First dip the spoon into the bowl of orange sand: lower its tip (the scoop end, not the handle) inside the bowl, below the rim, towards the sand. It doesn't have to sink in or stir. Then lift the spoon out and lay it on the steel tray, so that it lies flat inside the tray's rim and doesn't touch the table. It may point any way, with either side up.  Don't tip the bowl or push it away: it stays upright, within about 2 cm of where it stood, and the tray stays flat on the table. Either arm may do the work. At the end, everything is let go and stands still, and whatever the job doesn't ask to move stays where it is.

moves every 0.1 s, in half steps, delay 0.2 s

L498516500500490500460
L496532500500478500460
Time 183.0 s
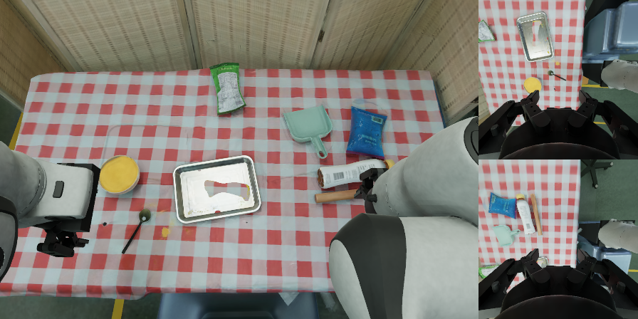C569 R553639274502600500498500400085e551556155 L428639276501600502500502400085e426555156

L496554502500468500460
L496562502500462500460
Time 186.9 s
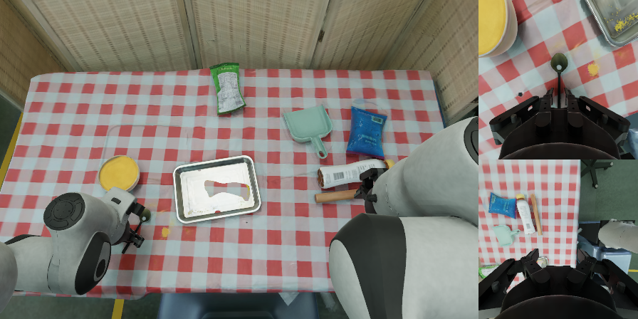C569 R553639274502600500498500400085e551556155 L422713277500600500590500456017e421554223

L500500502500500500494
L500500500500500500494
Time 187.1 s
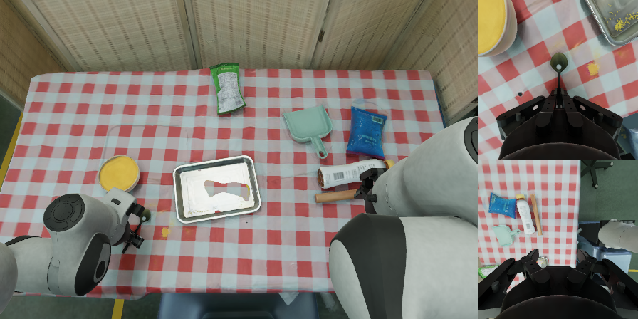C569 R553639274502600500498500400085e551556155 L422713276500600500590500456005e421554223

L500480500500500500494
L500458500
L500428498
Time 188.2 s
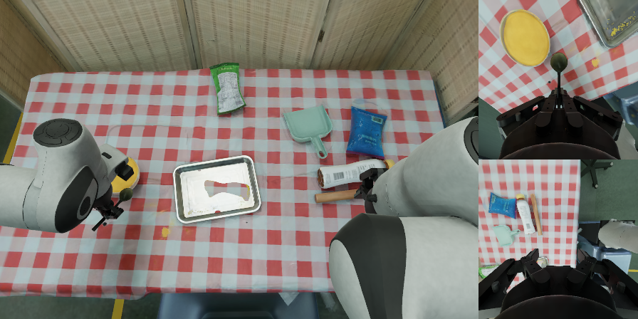C569 R553639274502600500498500400085e551556155 L410689292481595473583501444005e423552217

L463482560473512521494
L472492545479510515494
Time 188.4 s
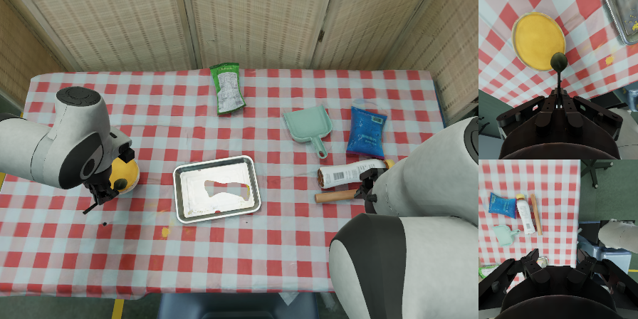C569 R553639274502600500498500400085e551556155 L406688298473590466580501440005e420555226

L474494537481508511494
L489494517492504504494
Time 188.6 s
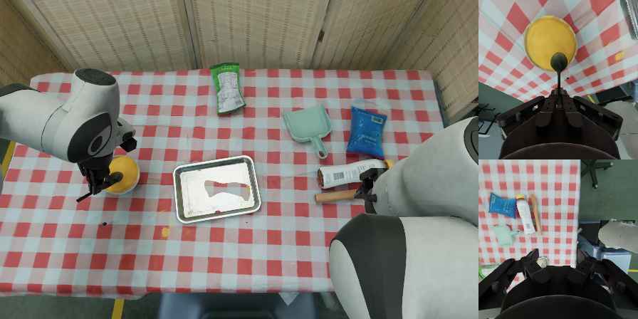C569 R553639274502600500498500400085e551556155 L401687305464583458577501436005e418561235

L500494506
L502496496
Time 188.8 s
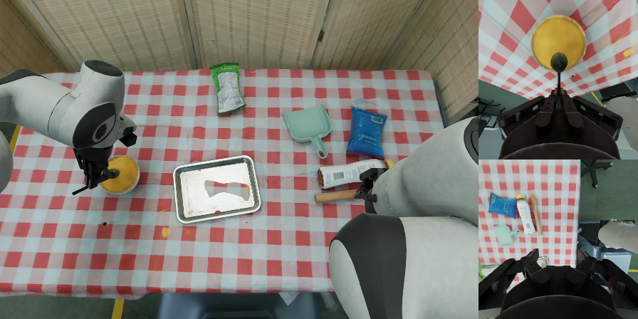C569 R553639274502600500498500400085e551556155 L400686307462581456576500435005e417563239

L502498496
hold
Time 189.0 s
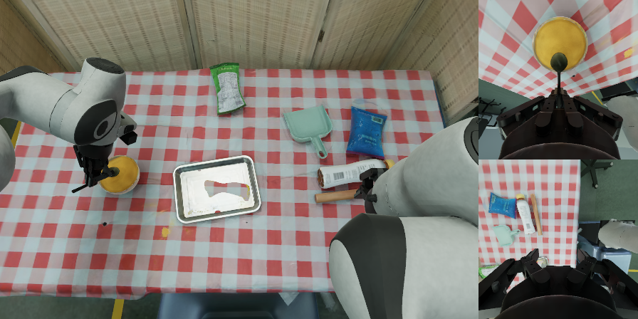C569 R553639274502600500498500400085e551556155 L400686307461581455576500435005e417563239

hold
hold
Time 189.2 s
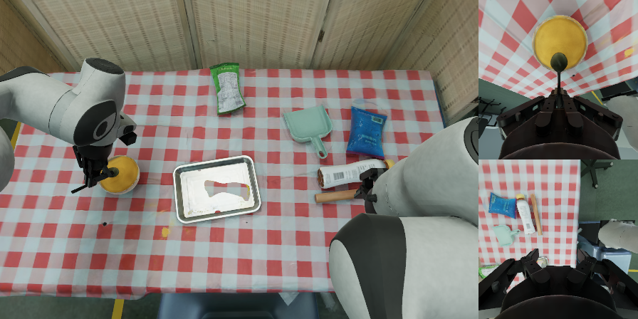C569 R553639274502600500498500400085e551556155 L400686307462581456576500435005e417563239

hold
hold
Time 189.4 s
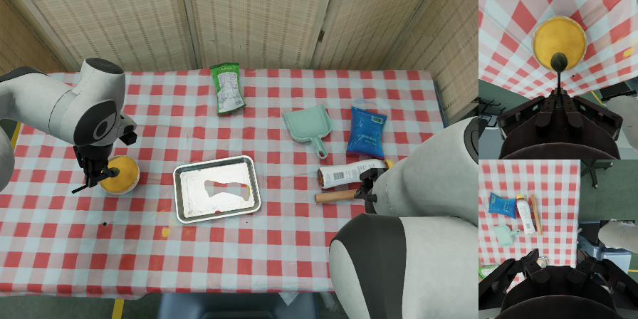C569 R553639274502600500498500400085e551556155 L400686307462581456576500435005e417563239

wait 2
L500512500
L500526500
L500536500
L496536502
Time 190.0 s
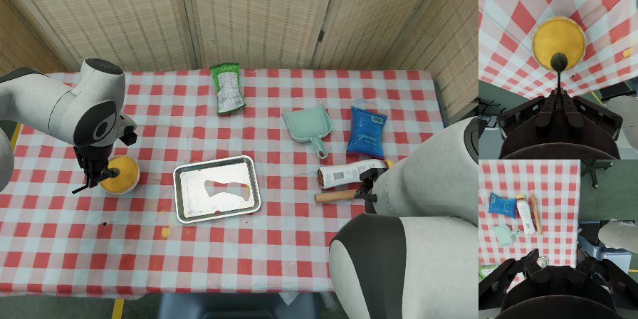C569 R553639274502600500498500400085e551556155 L400687307462581456576500435005e417563239

L496526504
L498520504
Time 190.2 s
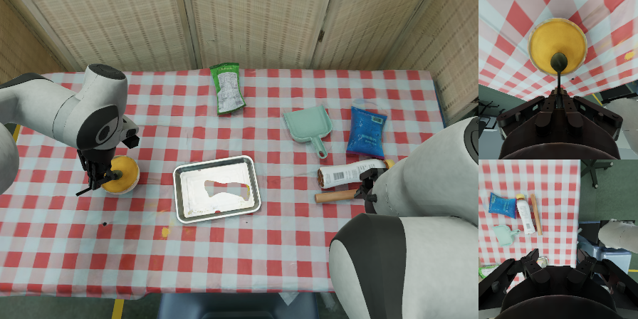C569 R553639274502600500498500400085e551556155 L400691307463581455576499435005e416565241

L500510504
L498502504
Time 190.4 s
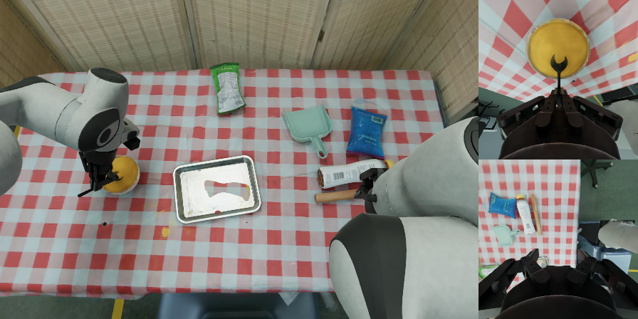C569 R553639274502600500498500400085e551556155 L400693307463581455576499435005e416566242

L496498504
hold
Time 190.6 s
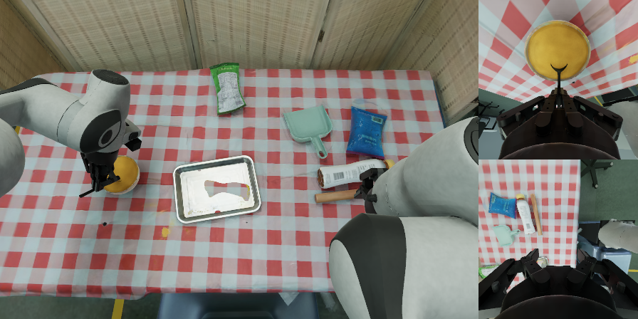C569 R553639274502600500498500400085e551556155 L400694307463581456576499435005e416566243

hold
hold
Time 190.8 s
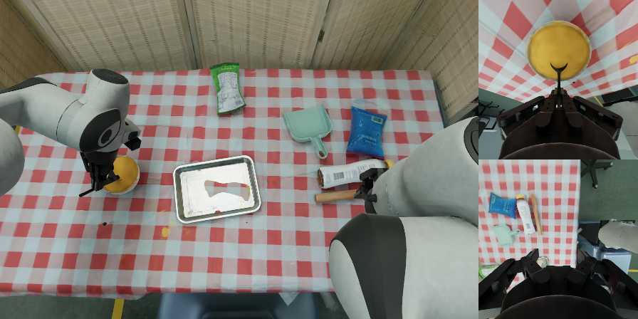C569 R553639274502600500498500400085e551556155 L400694307463582456576500435005e416566243

hold
hold
hold
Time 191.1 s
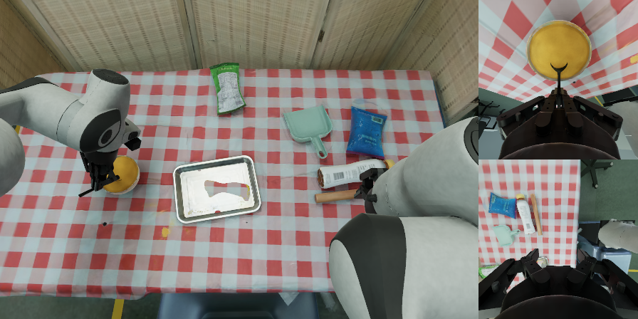C569 R553639274502600500498500400085e551556155 L400694307462581456576500435005e416566243

L500478500
L500456500
L522434499502502496494
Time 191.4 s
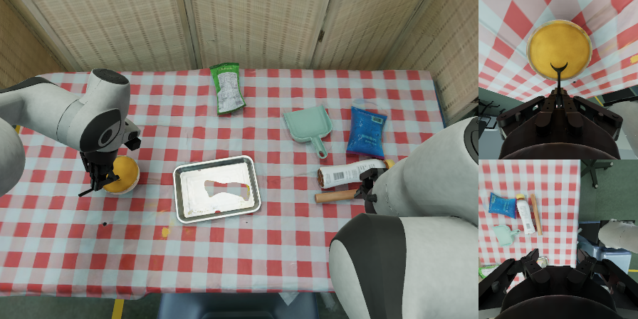C569 R553639274502600500498500400085e551556155 L400694307462581456576500435005e416566242

L544432496504504492494
L586470494513506485494
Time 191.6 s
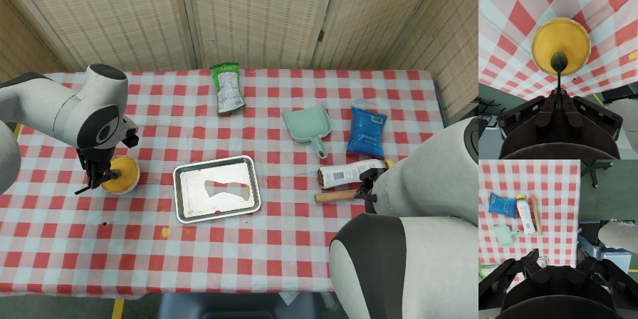C569 R553639274502600500498500400085e551556155 L400688308462581456576500435005e417564240

L612504494517508481494
L631528492521510477494
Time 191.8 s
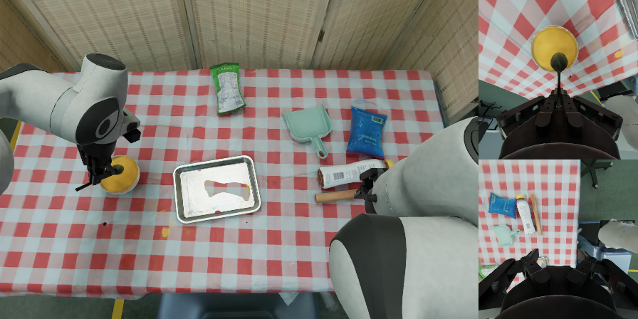C569 R553639274502600500498500400085e551556155 L408681308465585460574499433005e420560235

L629526492521510477494
L628520496521510475494
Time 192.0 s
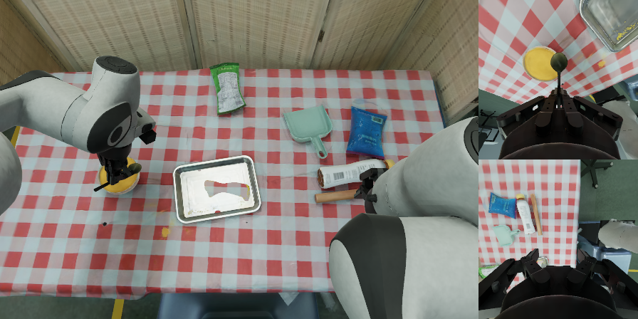C569 R553639274502600500498500400085e551556155 L422684307470590468571498430005e423558231

L626520494521512477494
L628522496521512477494
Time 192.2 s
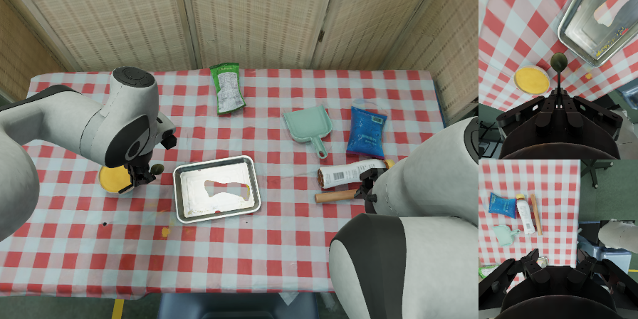C569 R553639274502600500498500400085e551556155 L433686307475594475569498427005e425556229

L628522494521510477494
L620530494519508477494
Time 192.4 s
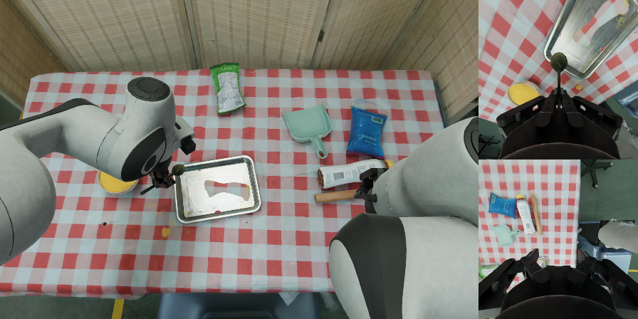C569 R553639274502600500498500400085e551556155 L450689307484598485564499423005e428555227

L616538496519508479494
L584564498513506485494
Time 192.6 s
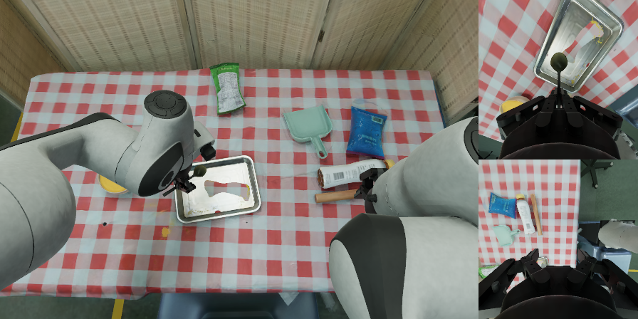C569 R553639274502600500498500400085e551556155 L460690307490599491562499421005e430555227

L552580501508504490494
L516580505504502496494
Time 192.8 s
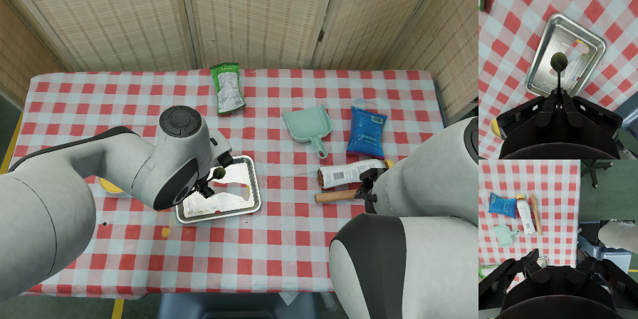C569 R553639274502600500498500400085e551556155 L472695306497600497559499419005e431557230

L504566506
L500538504
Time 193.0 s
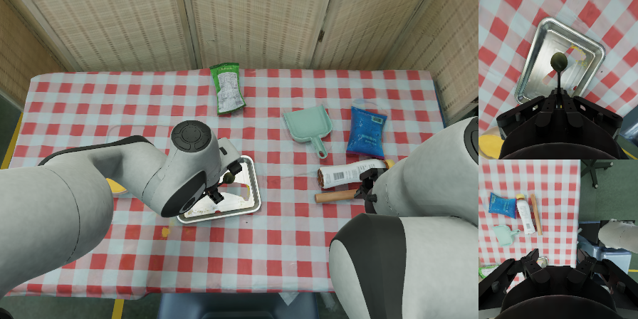C569 R553639274502600500498500400085e551556155 L476706306500600499558499418005e431561237

L502526504
L502512502
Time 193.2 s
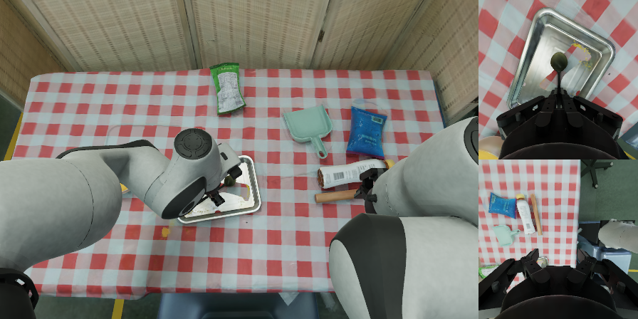C569 R553639274502600500498500400085e551556155 L476711306500600499558500418005e432564241

L500504502
hold
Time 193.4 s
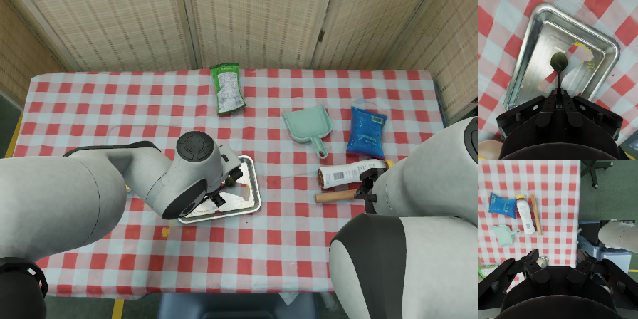C569 R553639274502600500498500400085e551556155 L476712306499600499558500418005e432565242

hold
L500500502502500498539
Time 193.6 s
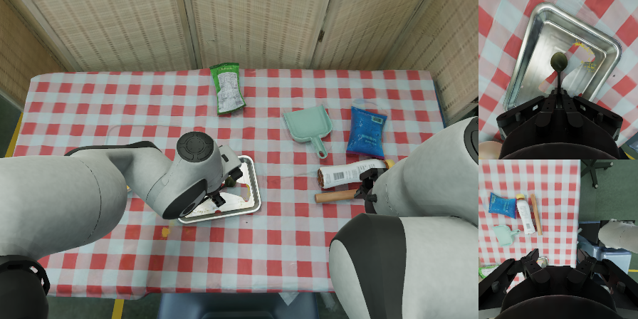C569 R553639274502600500498500400085e551556155 L476712306500600499558500418005e432565242

L500500502502500498539
L500498500500500500538
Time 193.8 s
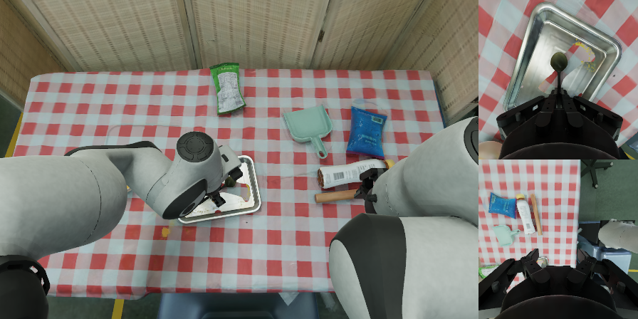C569 R553639274502600500498500400085e551556155 L476712307500600500558500418006e432565242

L498498498500500500528
L500478500500500500519
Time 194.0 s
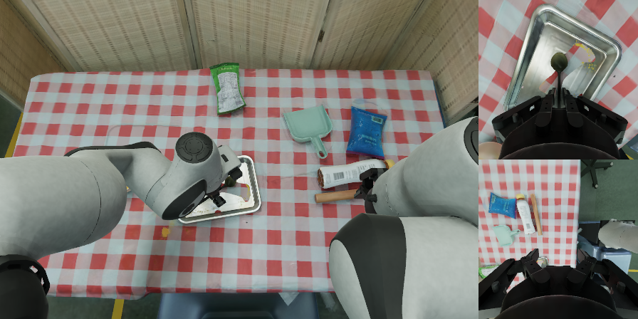C569 R553639274502600500498500400085e551556155 L476712307500600500558500418021e432565242

L500460500500500500511
L500436498
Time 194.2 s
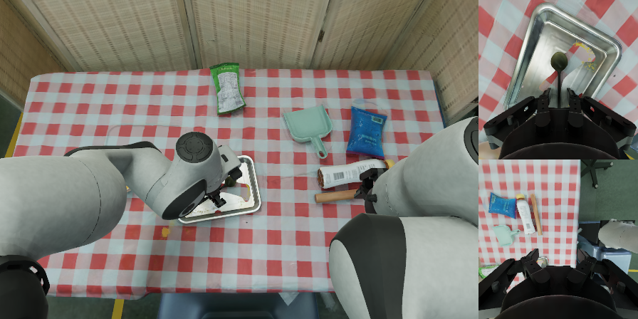C569 R553639274502600500498500400085e551556155 L476712307500600500558500418039e432565242

L500428496
L500426496
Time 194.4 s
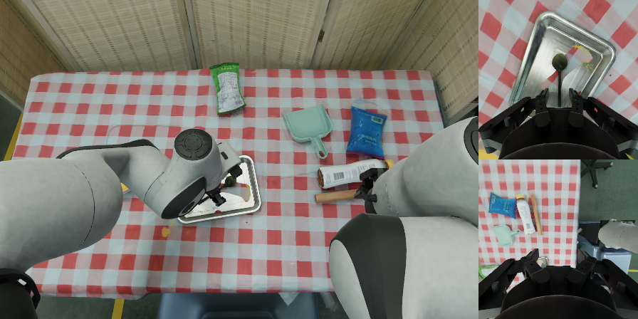C569 R553639274502600500498500400085e551556155 L476705307499600501558501418045e432561237

L498428496
L500440496
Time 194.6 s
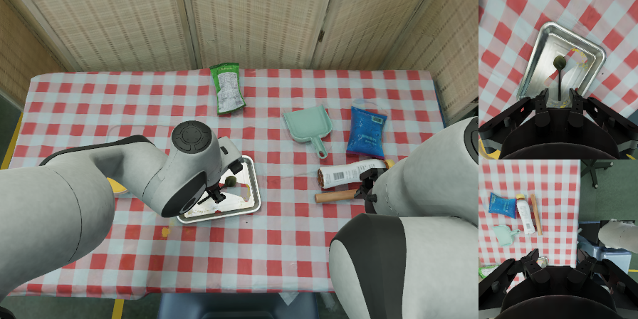C569 R553639274502600500498500400085e551556155 L476697307499600501558501418045e432558232

L500450496
L502476496
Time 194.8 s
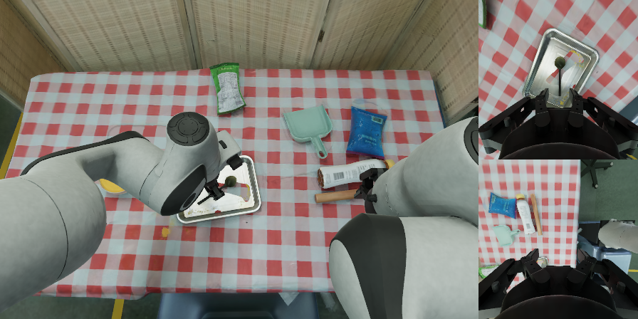C569 R553639274502600500498500400085e551556155 L476692307499600501558501418045e432556228

L500494498
L500504498
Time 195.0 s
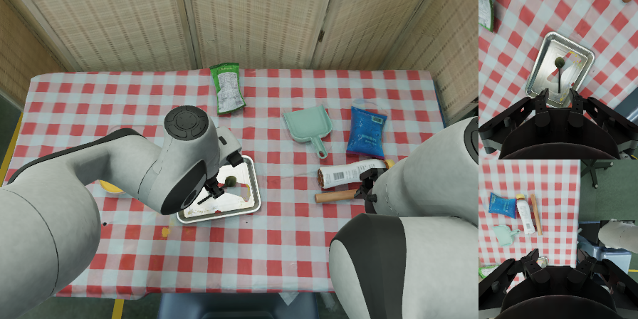C569 R553639274502600500498500400085e551556155 L476688307499600500558501418045e433554224

hold
hold
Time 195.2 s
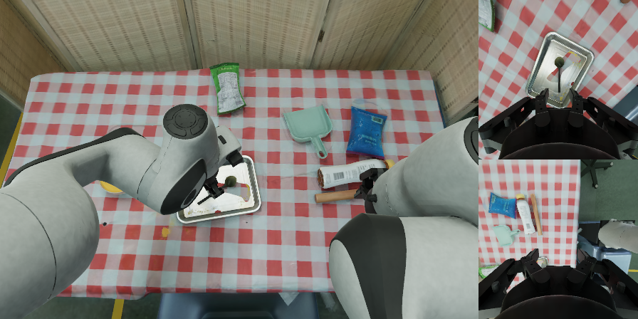C569 R553639274502600500498500400085e551556155 L476687307499600500558500418045e433554223

hold
hold
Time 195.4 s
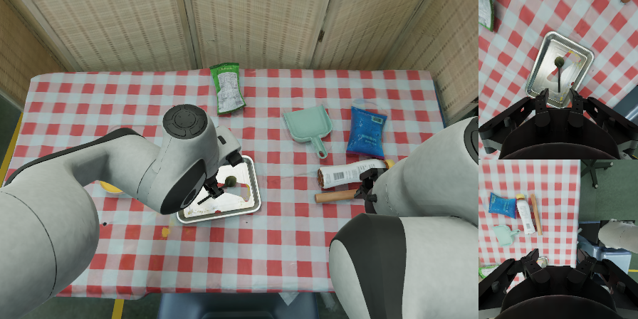C569 R553639274502600500498500400085e551556155 L476687307500600500558500418045e433554224

hold
hold
hold
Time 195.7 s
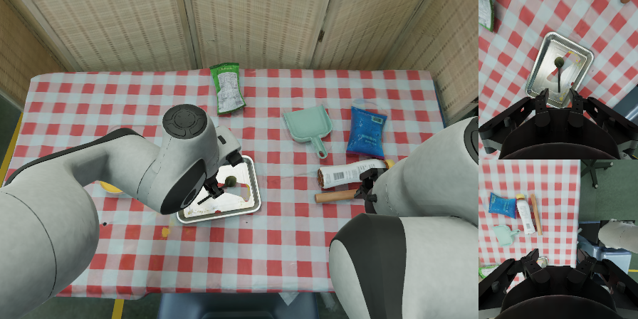C569 R553639274502600500498500400085e551556155 L476687307500600500558500418045e433554224

hold
hold
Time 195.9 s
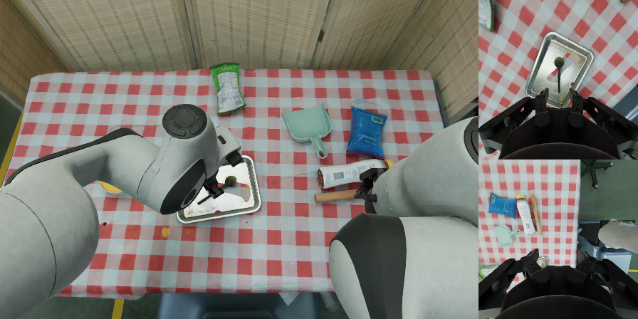C569 R553639274502600500498500400085e551556155 L476687307500600500558500418045e433554224

hold
hold
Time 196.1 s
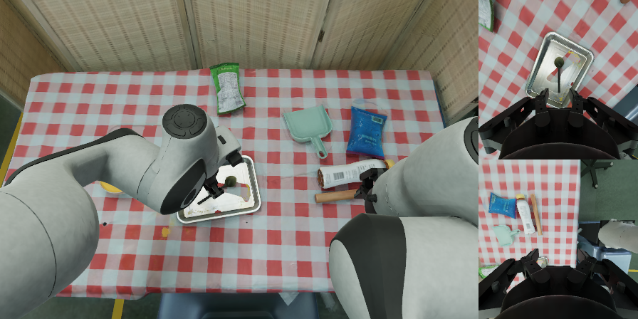C569 R553639274502600500498500400085e551556155 L476687307500600500558500418045e433554224

hold
hold
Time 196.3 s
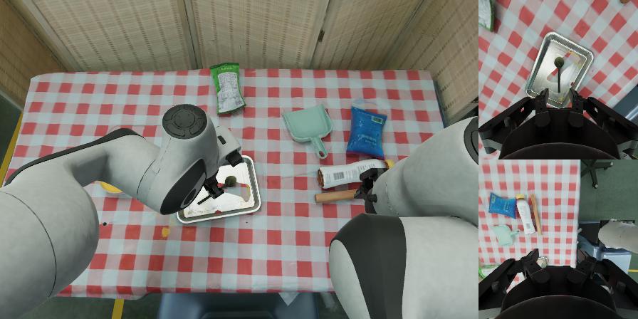C569 R553639274502600500498500400085e551556155 L476687307500600500558500418045e433554224

hold
hold
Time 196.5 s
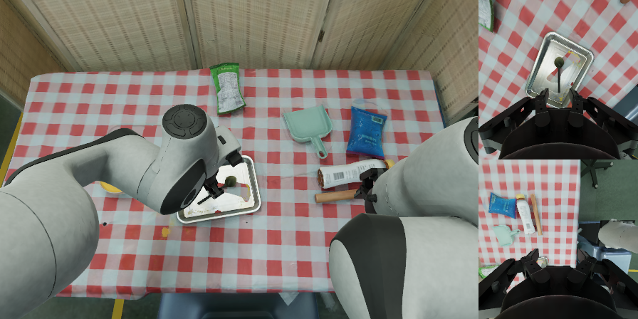C569 R553639274502600500498500400085e551556155 L476687307500600500558500418045e433554224

hold
hold
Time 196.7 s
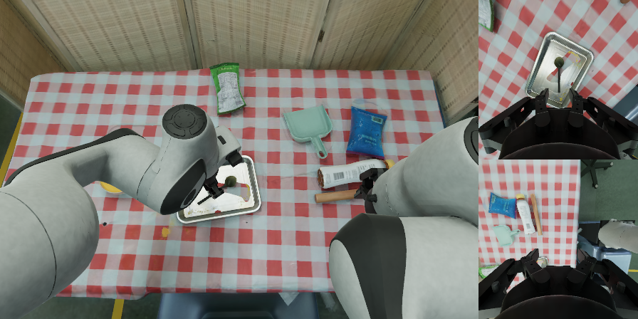C569 R553639274502600500498500400085e551556155 L476687307500600500558500418045e433554224

done
